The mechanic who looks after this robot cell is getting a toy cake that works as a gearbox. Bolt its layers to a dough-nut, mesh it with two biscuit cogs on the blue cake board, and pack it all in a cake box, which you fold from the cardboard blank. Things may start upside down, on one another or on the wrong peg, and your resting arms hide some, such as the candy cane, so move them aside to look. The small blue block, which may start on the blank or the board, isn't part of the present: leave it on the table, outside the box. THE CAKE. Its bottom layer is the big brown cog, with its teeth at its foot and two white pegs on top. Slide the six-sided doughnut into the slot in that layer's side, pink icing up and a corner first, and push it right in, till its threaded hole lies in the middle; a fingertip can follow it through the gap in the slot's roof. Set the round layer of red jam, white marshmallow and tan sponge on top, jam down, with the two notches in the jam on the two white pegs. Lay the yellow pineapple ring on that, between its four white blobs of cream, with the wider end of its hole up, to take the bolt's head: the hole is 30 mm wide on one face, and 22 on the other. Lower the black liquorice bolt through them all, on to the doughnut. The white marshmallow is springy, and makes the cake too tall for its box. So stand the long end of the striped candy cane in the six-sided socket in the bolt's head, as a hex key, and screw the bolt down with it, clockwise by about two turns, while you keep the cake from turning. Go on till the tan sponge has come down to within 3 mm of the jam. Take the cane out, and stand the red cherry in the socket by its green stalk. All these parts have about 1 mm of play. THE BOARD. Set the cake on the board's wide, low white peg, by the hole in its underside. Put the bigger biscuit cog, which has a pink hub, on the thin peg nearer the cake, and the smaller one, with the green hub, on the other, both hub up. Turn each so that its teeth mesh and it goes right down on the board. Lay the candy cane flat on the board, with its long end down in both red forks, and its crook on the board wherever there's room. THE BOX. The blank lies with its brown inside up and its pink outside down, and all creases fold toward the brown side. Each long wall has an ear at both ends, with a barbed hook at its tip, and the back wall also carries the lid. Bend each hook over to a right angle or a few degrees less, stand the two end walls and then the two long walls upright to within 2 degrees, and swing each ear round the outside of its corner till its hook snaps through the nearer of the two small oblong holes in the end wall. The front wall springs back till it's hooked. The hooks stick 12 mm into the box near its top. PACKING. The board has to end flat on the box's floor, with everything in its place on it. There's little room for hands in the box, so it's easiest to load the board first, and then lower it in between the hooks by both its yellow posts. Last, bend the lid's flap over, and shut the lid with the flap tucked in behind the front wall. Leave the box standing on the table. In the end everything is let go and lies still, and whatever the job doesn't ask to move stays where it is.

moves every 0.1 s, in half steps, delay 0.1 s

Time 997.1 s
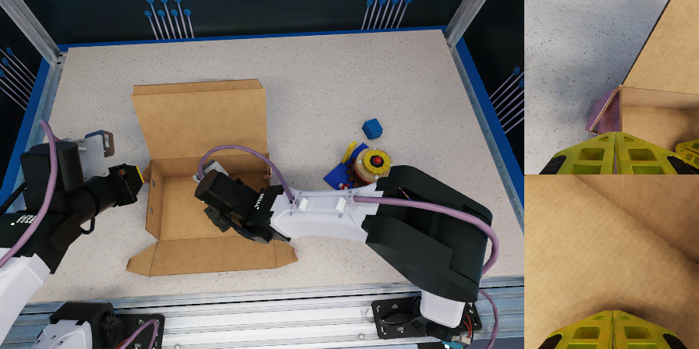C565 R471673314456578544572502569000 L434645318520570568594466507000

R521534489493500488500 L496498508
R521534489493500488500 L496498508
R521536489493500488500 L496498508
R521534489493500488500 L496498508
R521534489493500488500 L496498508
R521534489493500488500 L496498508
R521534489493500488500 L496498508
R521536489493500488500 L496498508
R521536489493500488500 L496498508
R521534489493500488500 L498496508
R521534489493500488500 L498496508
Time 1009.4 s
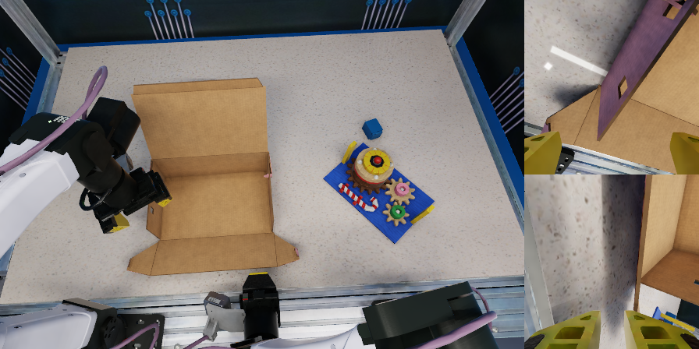C565 R495667272495559580495420559015 L440649298509599494585496553069

R501476514506502504500 L494498466482500501500
R499476514506502504500 L494498466482500501500
R499476514506502504500 L494498466482500501500
R499476514506502504500 L494498466482500501500
R499476514506502504500 L494498466482500501500
R499476514506502504500 L494498466482500501500
R501478512506502504500 L494498470484500501500
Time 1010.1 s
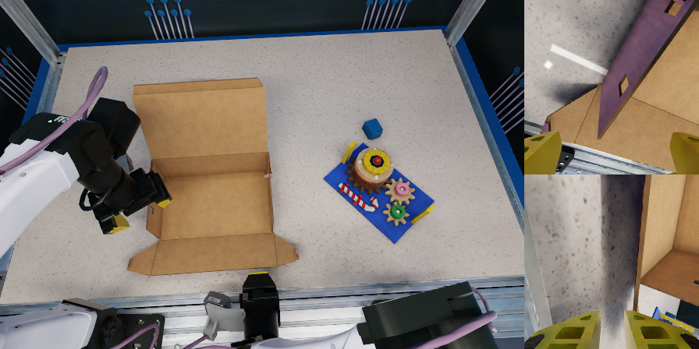C565 R495667272495559581495419559015 L440649297509599492585497553069

R500480508 L495498476488500501500
R500482502 L497498484492500500500
R500484502 L497498488
R500484500 L497498490
R502486500 L497498490
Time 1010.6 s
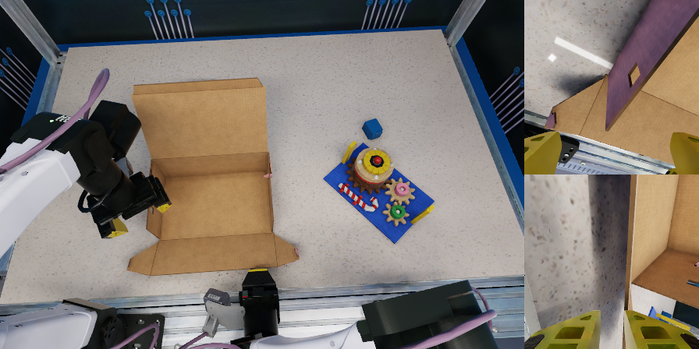C565 R494667273495557582495418557015 L440649295509599488585499553069

R502486500 L499498490
R502486500 L499498490
R500486500 L497498490
R502486500 L497498490
R500486500 L497498490
R500486500 L497498490
R500486500 L497498490
R500486500 L497498490
R500486500 L497498490
R500486500 L497498490
R498488500 L500498492
R496488498 L500498496
R496490498
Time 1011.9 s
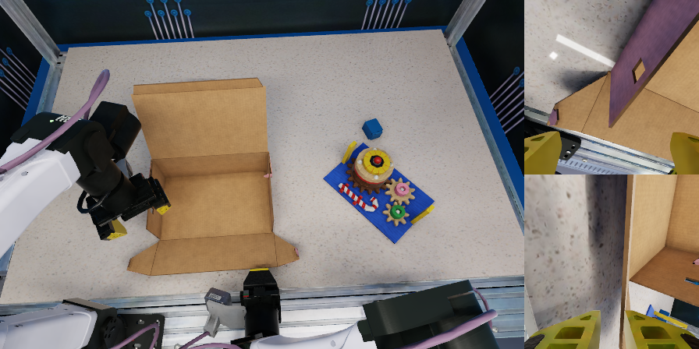C565 R495666273496557582494418556015 L440649294508599487585500553069

R496490498
R494490498
R494490498
R494490498
R494490498
R494490498
R494492498
R496494498
hold
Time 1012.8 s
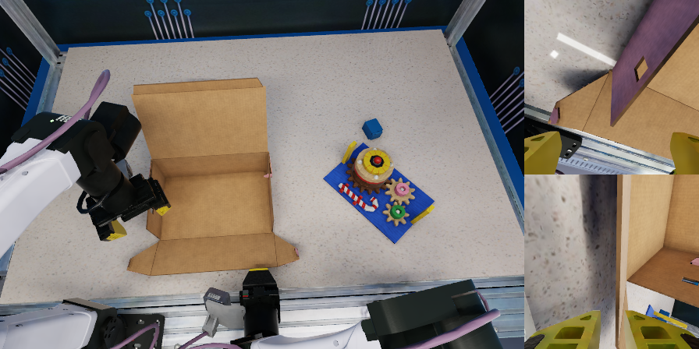C565 R495665273495557582496418557015 L440649293508599486585501553069

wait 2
R501504510496500500500
R501506520
R499512526
R499520526
R499528520496496498500
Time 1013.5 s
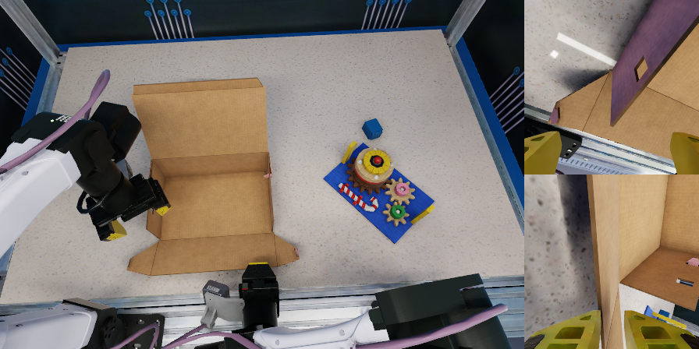C565 R494664276496557582498418557015 L440649293508599486585501553069

R499526512496496498500
R499522510
R497522510
R499524512
R499524514
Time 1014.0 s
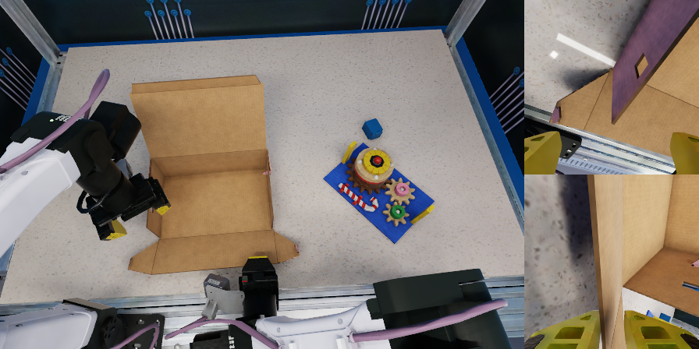C565 R494666279496558582497418558015 L440649293508599486585500553069

R499522510
R498518504
R500516502
R502516500
R502516500
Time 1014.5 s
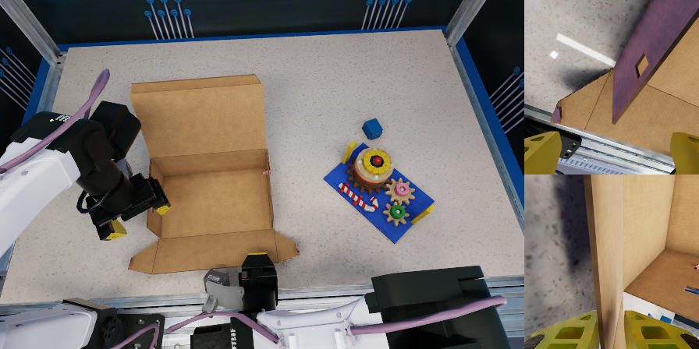C565 R494667281496558581497419558015 L440649293508599486585500553069

R502516500
R502514500
R502514500
R502514500
R502514500
R502516500
R502512500
R500508500
R498508500
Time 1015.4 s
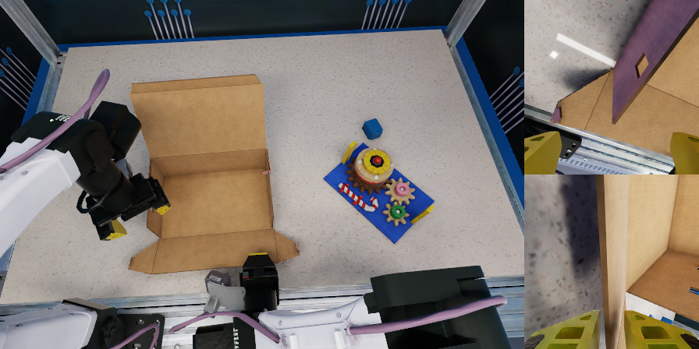C565 R494668281495558581496419558015 L440649293508599486585500553069

R500508500
R500506500
R502508500
R502506500
R502506500
R502506500
R502506500
R502506500
R500506498
R500504498
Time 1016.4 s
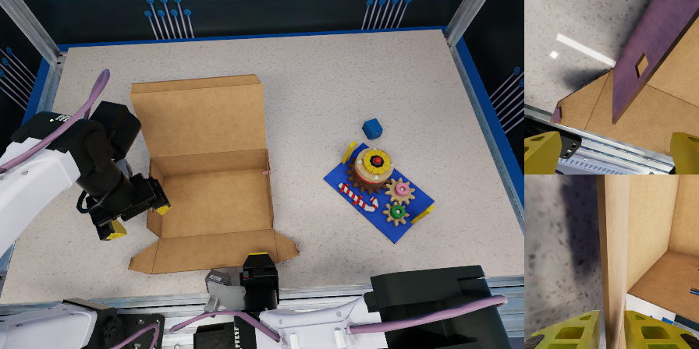C565 R494668281495558581496419558015 L440649293508599486585500553069

R498504498
R500504498498500500494
R500504498498500500494
R500504498
R500504498
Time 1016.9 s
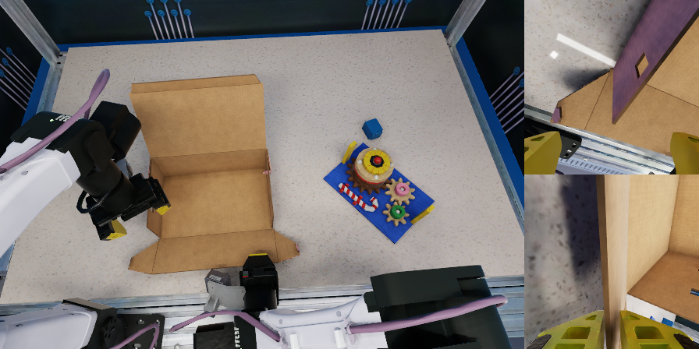C565 R494668281495558581496419558009 L440649293508599486585500553069

R500504498
R502504498
R502500500482500499500
R500496500468498498500
R500490502456498496500
R498490498450498497500
R496494494446496495500
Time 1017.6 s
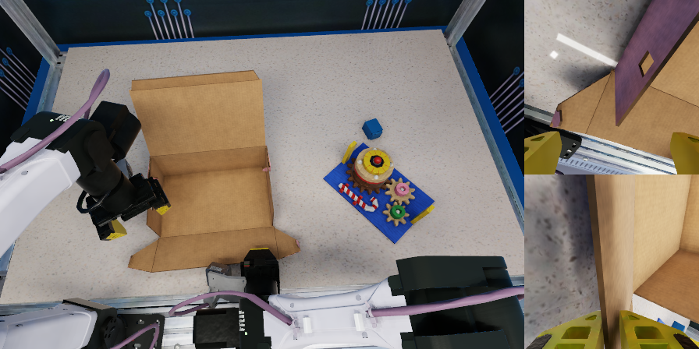C565 R495666283495569573497427569009 L440649293508599486585500553069

R494496490444494493500
R491494488442494493500
R493494486440494495500
R495498484438494495500
R495500480436494495500
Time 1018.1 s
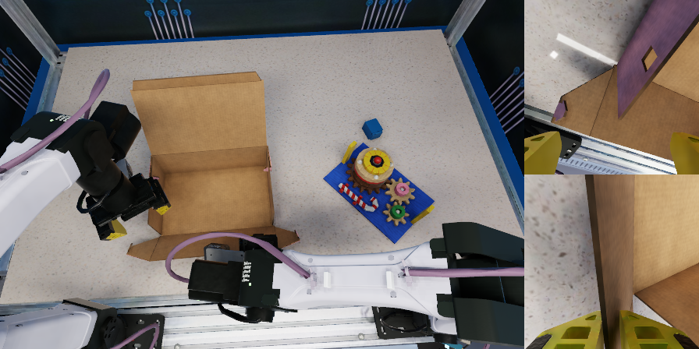C565 R494664286497585552497448585009 L440649293508599486585500553069

R497502480438494493500
R497504480440494493500
R497506480442492493500
R499510480443492491500
R499514480443490489500
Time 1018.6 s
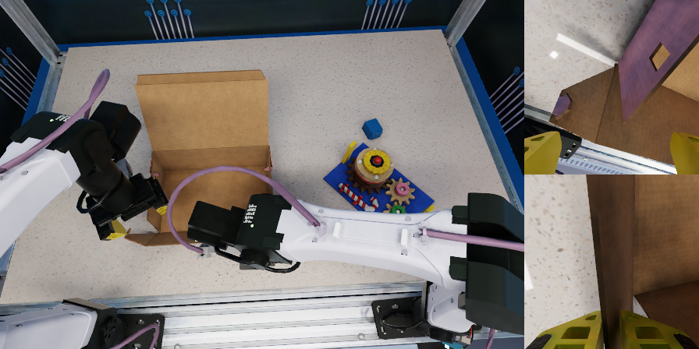C565 R494660289496597524498476597009 L440649293508599486585500553069

R499514482443492489500
R499512482443492491500
R501512482441492491500
R503514476453494490500
R505516476455494490500
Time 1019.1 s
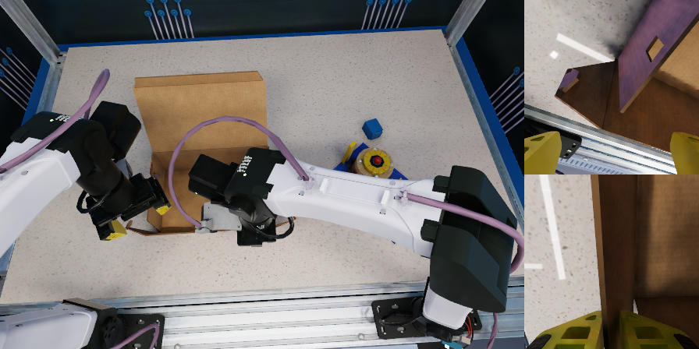C565 R493659293497600502496498600009 L440649293508599486585500553069

R505516476455494490500
R503516476455496490500
R503516478453496490500
R503518480451496490500
R503518478453496490500
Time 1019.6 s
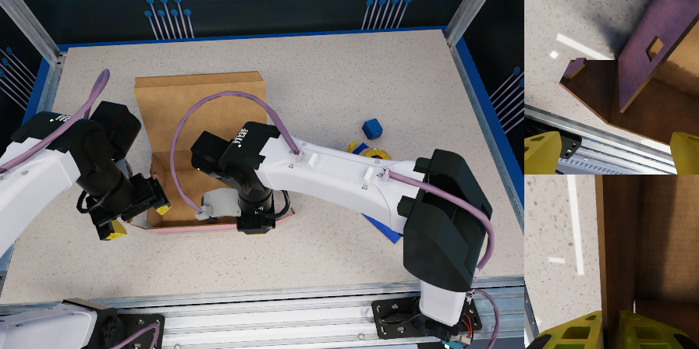C565 R493658295498599486494514599009 L440649293508599486585500553069

R505520474462498492500
R504520470472498491500
R504520468476498491500
R504520468478498491500
R504520468477498489500
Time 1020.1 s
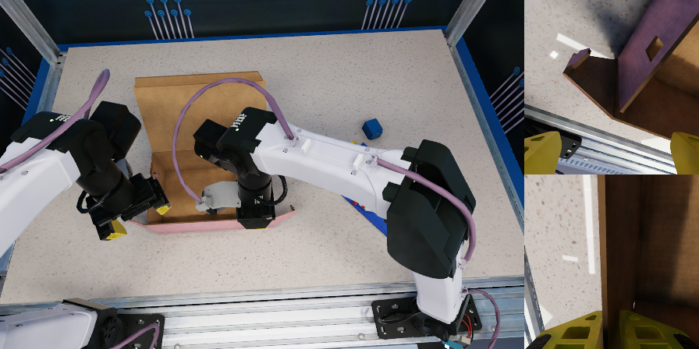C565 R493658296498597476493524597009 L440649293508599486585500553069

R504520468477500489500
R504520468477500489500
R504520468478500491500
R504520468478500491500
R504520468478500491500
R504520468478500491500
R504520468478500491500
R504520468478500491500
R504520468478500491500
R507520472482500491500
R507520472484500491500
R507520472484500491500
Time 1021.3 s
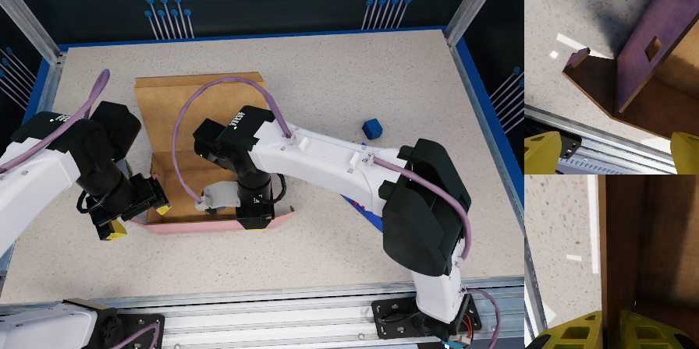C565 R492658296499596474493526596010 L440649293508599486585500553069

R507520474484500491500
R507518476478500491500
R507516480469500490500
R507518478472498491500
R507518478478498491500
R507518474484498493500
R507518476484498491500
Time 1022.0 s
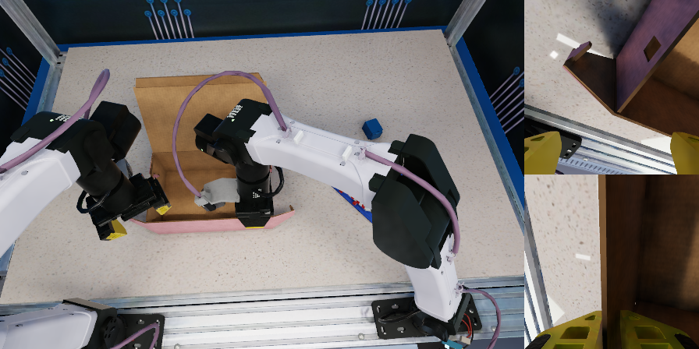C565 R492658296499595468494532594010 L440649293508599486585500553070

R509518476484498491500
R509518476486498491500
R507518476486498493500
R509518476486498493500
R509518476486500493500 L496504506
R509518476486498493500 L495508510500498500500
R507518474486498493500 L495512514
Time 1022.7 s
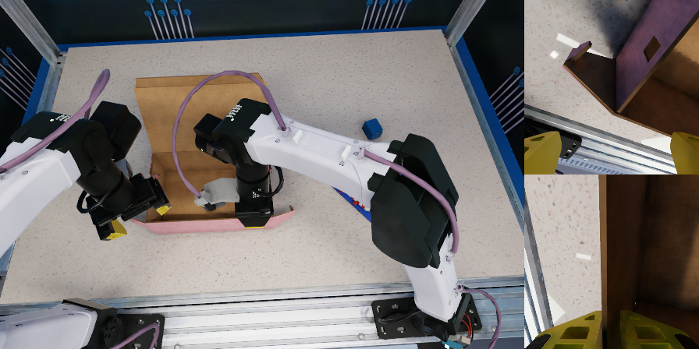C565 R492658296499594467494533594010 L440649293508599486585501553070

R507518474486498493500 L493512518502494500500
R507518476486498493500 L493512522504494500500
R509518476486500493500 L493512526506494500500
R509518476486500493500 L495512528506496498500
R507518476486498493500 L497508526508498498500
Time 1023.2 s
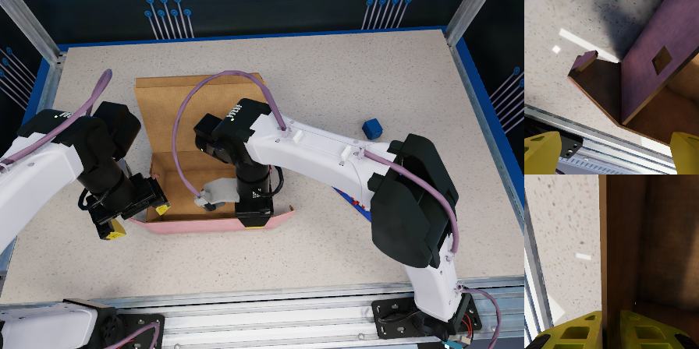C565 R492658296499594467494533594010 L438651294508598482584503555070

R507518474486498493500 L499506524510498497500
R507518474486498493500 L501502522510498497500
R509518476486498493500 L501502522510498497500
R509518476486500493500 L501502520510498497500
R509518476486500493500 L501502520510498497500
R507518474486498493500 L501502520508498498500
R507518474486498493500 L501502520508498500500
R507518476486498493500 L501502520508498500500
R509518476486500493500 L501502520508498498500
R509518476486498493500 L501502518508498498500
R507518476486498493500 L501502518508498498500
R507518474486498493500 L501502518508498500500
R507518474486498493500 L501502518508498500500
R509518476486500493500 L501502518508498498500
R509518476486500493500 L501502518508498498500
R509518476486498493500 L501502518508498498500
R507518474486498493500 L501502518508498500500
R507518474486498493500 L501502518508498500500
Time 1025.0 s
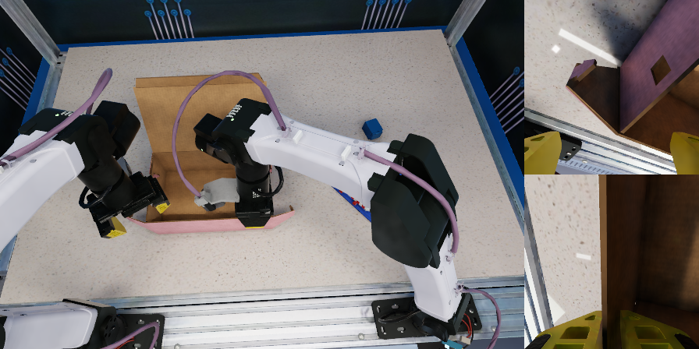C565 R492658296499594467494533594010 L438651295508598483583503555070

R509518476486498493500 L501502516508498500500
R509518476486500493500 L501502516508498500500
R509518476486498493500 L501502514506498500500
R507518474486498493500 L501502514506498500500
R507518474486498493500 L499502512
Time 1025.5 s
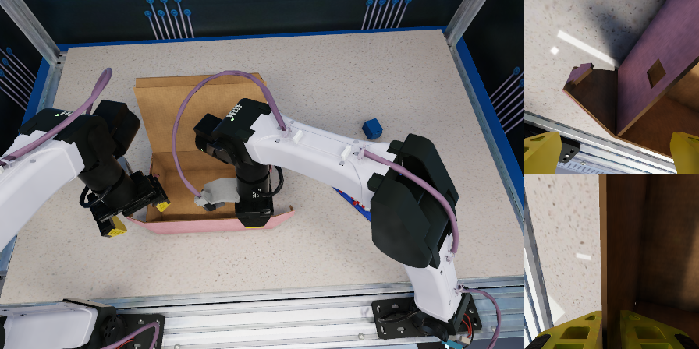C565 R492658296499594467494533594010 L438652296508598484583502555070

R507518476486498493500 L499502512506498500500
R509518476486500493500 L499502512
R509518476486500493500 L501502512
R507518476486498493500 L499502512
R507518474486498493500 L499502512
R507518474486498493500 L499502512
R507518476486498493500 L499502512
R509518476486500493500 L501502512
R509518476486500493500 L501500510
R507518476486498493500 L500500508
R507518474486498493500 L500500504
R507518474486498493500 L500500504
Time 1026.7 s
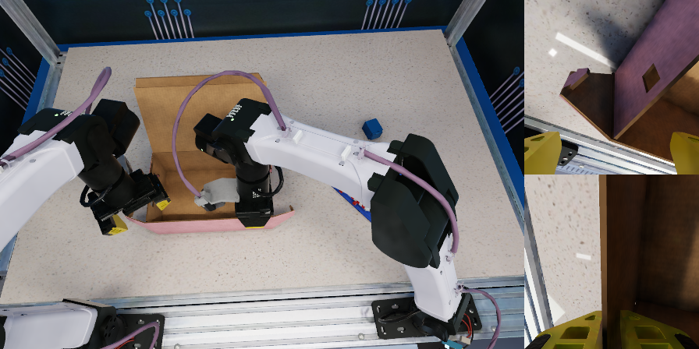C565 R492658296499594467494533594010 L438652297509599485583501556070

R509518476486500493500 L498508504
R509518476486500493500 L498516504
R509518476486498493500 L498520504
R507518474486498493500 L498526500
R507518474486498493500 L498530494
R507518476486498493500 L498534492
R509518476486500493500 L498530492
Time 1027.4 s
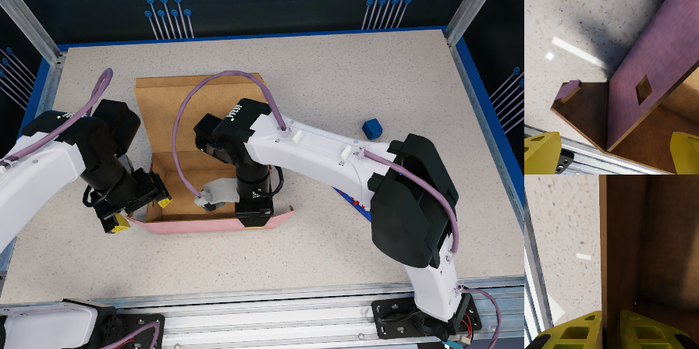C565 R492658296499594467494533594010 L438653298509599488583499556070

R509518476486500493500 L498524494
R507518476486498493500 L498518494
R507518474486498493500 L498516492
R507518476486498493500 L497514490
R509518476486500493500 L497514488
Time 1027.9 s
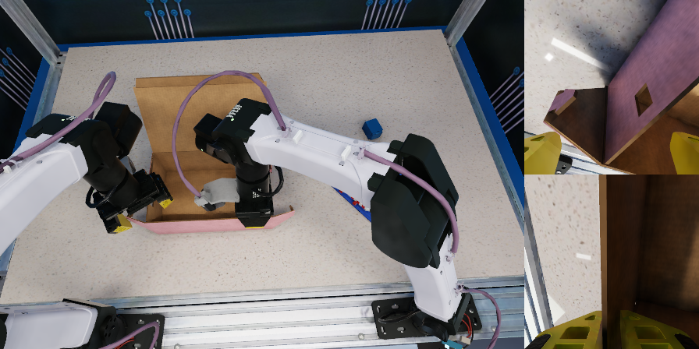C565 R492658296499594467494533594010 L438655299509599488583499556070

R509518476486500493500 L497514488
R507518476486498493500 L497514488
R507518474486498493500 L497514488
R507518474486498493500 L497514488
R507518476486498493500 L497512490
R509518476486500493500 L498508496
R509518476486500493500 L498504498
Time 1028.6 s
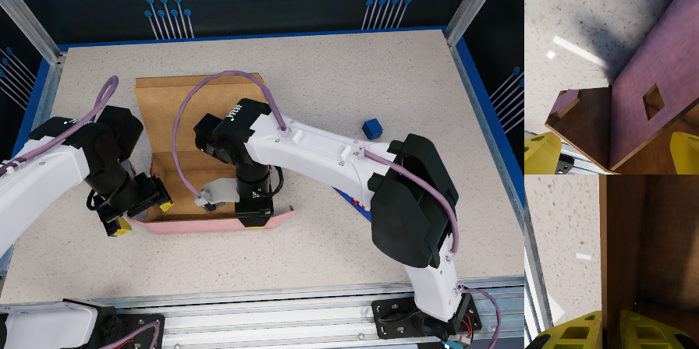C565 R492658296499594467494533594010 L438657297509599487583500556070

R507518476486498493500
R507518474486498493500
R507518474486498493500
R509518476486498493500 L510502501498514500500
R509518476486500493500 L524500505498528500500
R509518476486500493500 L524500507500542500500
R507518474486498493500 L521492511504550500500
R507518474486498493500 L513486515506552500500
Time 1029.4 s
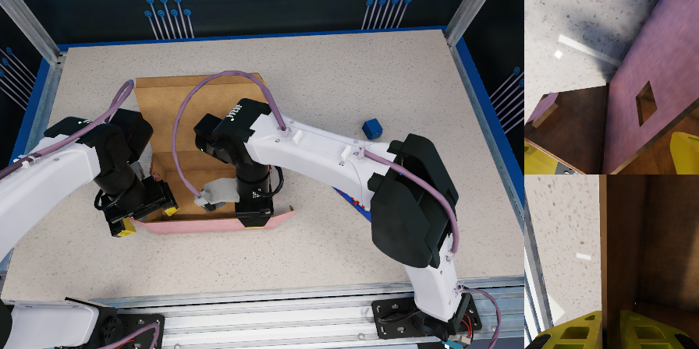C565 R492658296499594467494533594010 L440659296508598482588502547070

R507518476486498493500 L509484518506554500500
R509518476486500493500 L511486515506556502500
R509518476486500493500 L509486512504556502500
R509518476486498493500 L506486510504544502500
R507518476486498493500 L503486510504530502500
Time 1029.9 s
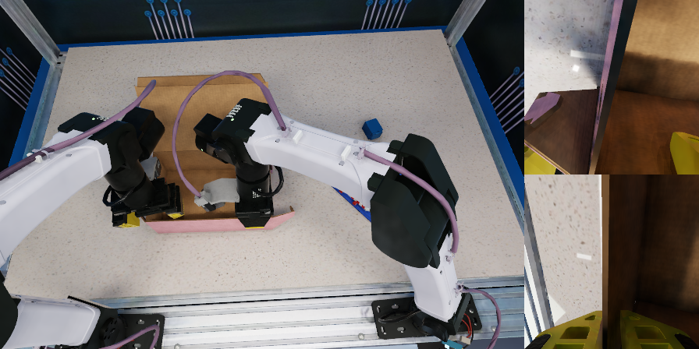C565 R492658296499594467494533594010 L442659298504598482598500520070

R507518476488498493500 L502484508504518502500
R507518476488498493500 L502484508504514502500
R507518478488498493500 L502484508502510504500
R509518480488500493500 L502484508502510504500
R509518480488500493500 L502484508502508504500
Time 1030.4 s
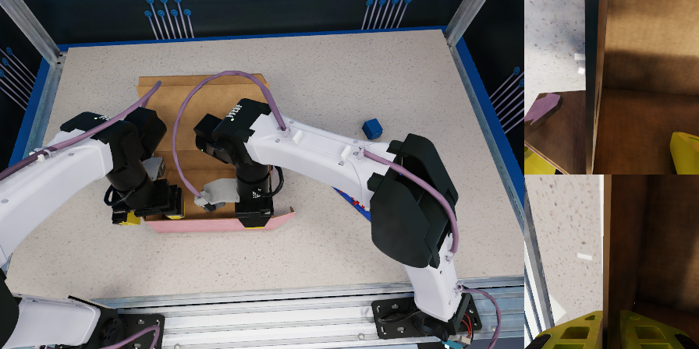C565 R492658296499594466494534594010 L442659298503598482599499514070

R507518478488498493500 L502484508504508502500
R507518478488498493500 L502484508504508502500
R507518478488498493500 L502484508504508502500
R509518478488498493500 L502484508504508502500
R507518478488498493500 L502484508504508502500
R507518478488498493500 L502486506502506502500
R509518478488500493500 L500490502
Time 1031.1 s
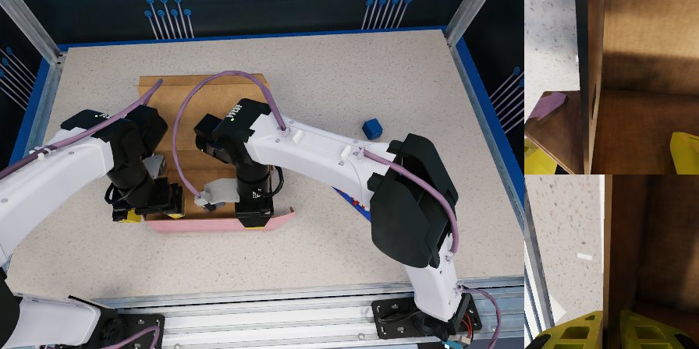C565 R492658296499594466494534594010 L443658299503598483599499512070

R509518478488500493500 L498496498
R509518478488498493500 L498498496
R507518478488498493500 L498498496
R507518478488498493500 L498498496
R507518478488498493500 L498498496
R509518478488500493500 L498498496
R509518478488500493500 L498500496
R509518478488498493500 L498500494
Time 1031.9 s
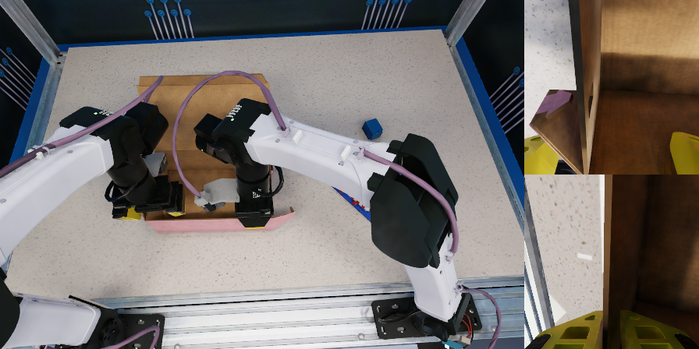C565 R492658296499594466494534594010 L443657300503599484599499510070

R507518478488498493500 L498502494
R507518478488498493500 L498502496
R507518478488498493500 L498502496
R509518478488500493500 L490500499498504502460
R509518478488500493500 L484498503498508502460
R509518478488500493500 L484498505498510500460
R505518480488498493500 L488498509500510496469
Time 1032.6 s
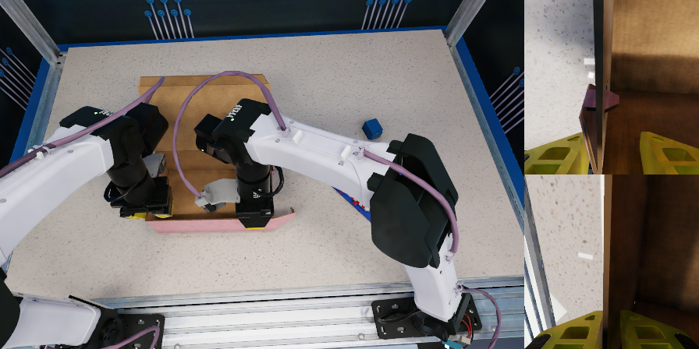C565 R493658296500594466494534594010 L441657299498599483600503507026

R503518480490498495500 L495498510500508494479
R501518486492500494500 L499498514502506492500
R501518486492500494500 L497498514
R501518486492500494500 L497500512
R503518486492498494500 L499500510
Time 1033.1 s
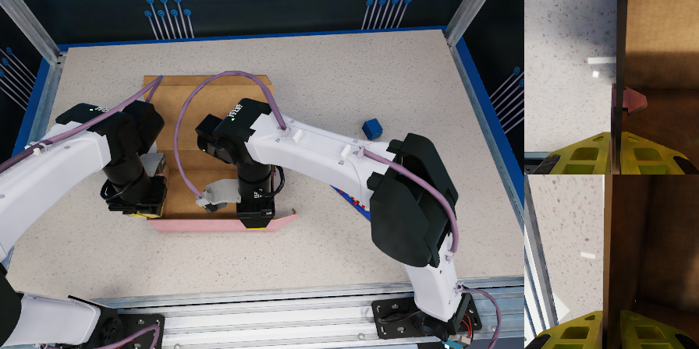C565 R493658295500594465495535593010 L440656299498598482600502501005

R503518486492498494500 L498500508
R503518486492498494500 L498500508
R503518486492498494500 L498500508
R503518486492498494500 L498500508
R503518486492498494500 L498500508
R503518486492498494500 L498500508
R503518486492498494500 L498500508
R503518486492498494500 L498500508
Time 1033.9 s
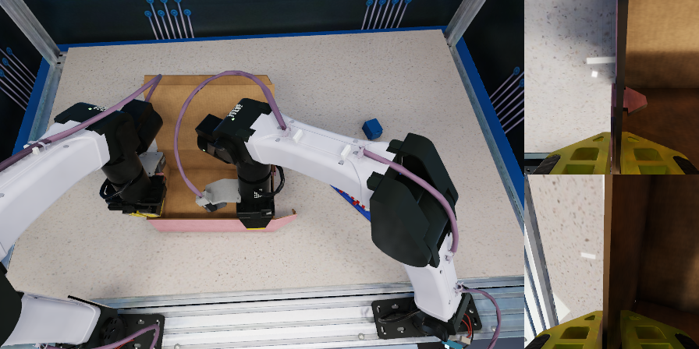C565 R493658295500594465495535593010 L440656300499598482600501500005

R503518486492498494500 L498500506
R503518486492496494500 L498500506
R503518486492496494500 L498500504
R503518486492496494500 L498500504
R505518486492496494500 L498500504
R503518486492496494500 L498500504
R503518486492496494500 L500500504
R505518486492496494500 L500500504
R505518486492496494540 L500506504
R505518486492496494540 L500510504
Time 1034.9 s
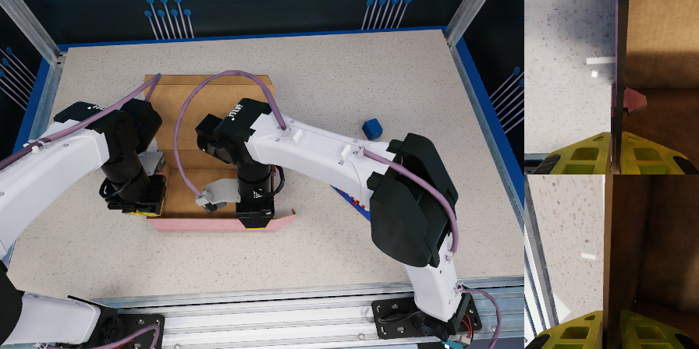C565 R493658295500593464495536593019 L439656300500598482600500500005

R502490502496496500533 L502510504
R499454520502498508512 L506510500
R500434532507504512506 L506510498
R498426538511510511500 L506510498
R508436532510538499500 L506510496
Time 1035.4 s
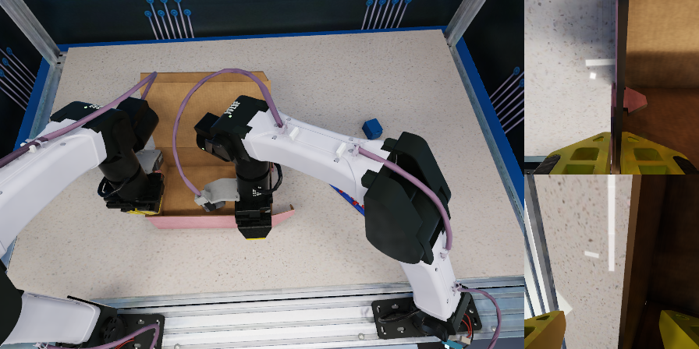C565 R493657296500592462494538592060 L439656301500599483600500502005

R509442524509564490500 L506508496
R511446515511586481500 L504508496
R513442515513598479500 L504508494
R517444515513604475500 L504508494
R523452515513608471500 L504508492
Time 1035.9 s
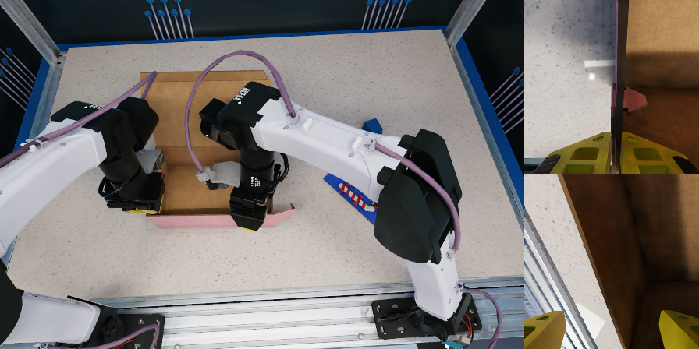C565 R493652298495593464532535588060 L439657301501599484600499502005

R523462517512610469500 L504508492
R525464519514610469500 L504508492
R523464521515610473500 L504508492
R519464525517610477500 L504508492
R515464527519612481500 L504508492
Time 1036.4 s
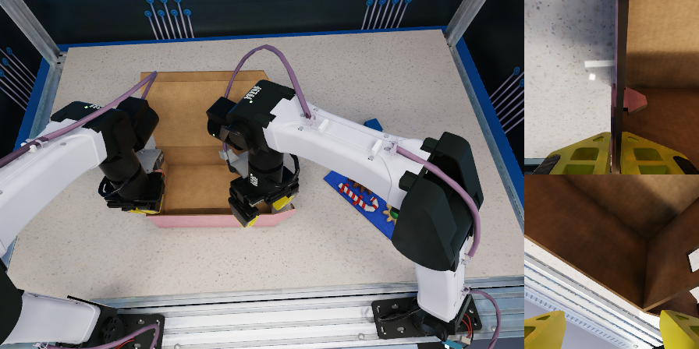C565 R497650297496594466583522551060 L439657302501599484600499502005

R512464531521612483500 L502508492
R510466534521612485500 L500508492
R510468536521612485500 L500508492
R510472536521614485500 L500508492
R508474536521614485500 L502508492
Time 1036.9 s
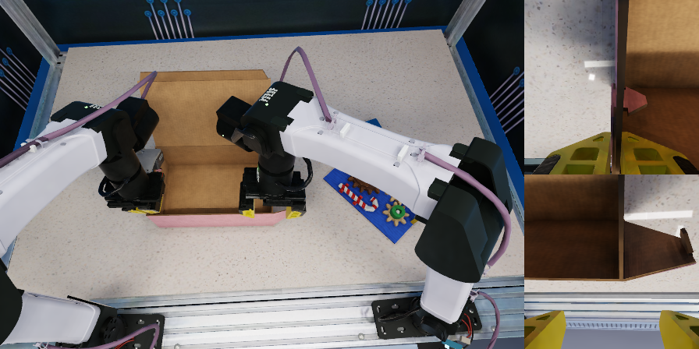C565 R500648296494596472600504493060 L439657302501599484600499502005

R508478534519594489500 L502508492
R506480534520574493500 L500508492
R504486532520548499500 L502508492
R502490532522530503500 L502506492
R500494532522520505500 L502506492
